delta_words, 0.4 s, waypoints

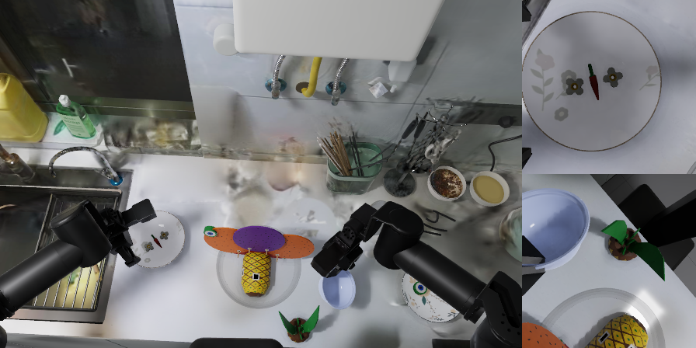R 202 1125 289, -21 94 -27, -70 5 72, 2. L -333 1176 372, 16 98 8, 45 0 -89, 107. Camera 1252, 2 89 45, 100 -2 0

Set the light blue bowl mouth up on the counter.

R right 62 down 44 away 6 tipnear 3 ccw 2 tipright 23 close 2 L left 2 down 1 away 2 tipaway 0
